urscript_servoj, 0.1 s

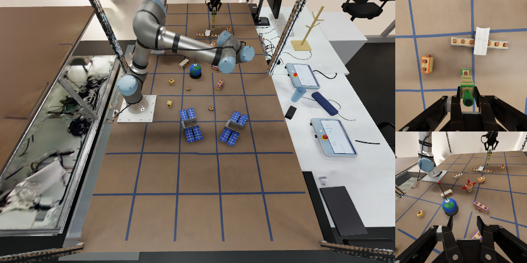R joints 82 -63 77 -70 -51 233, 581 -156 245, -35 70 -63, 93 34 -14, 56. L joints -53 -115 -90 -64 91 128, 593 649 148, 0 1 -100, -100 3 0, 31. Camera 434 -1131 991, -1 49 -87, 100 -1 -1
servoj([1.4303, -1.0996, 1.3429, -1.2205, -0.8948, 4.0639]) # right
rq_move(93) # right
servoj([-0.9321, -2.0127, -1.5658, -1.1159, 1.5897, 2.2344]) # left
rq_move(165) # left

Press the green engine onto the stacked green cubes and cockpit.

servoj([-0.9331, -2.0119, -1.5754, -1.1080, 1.5898, 2.2330]) # left
rq_move(254) # left
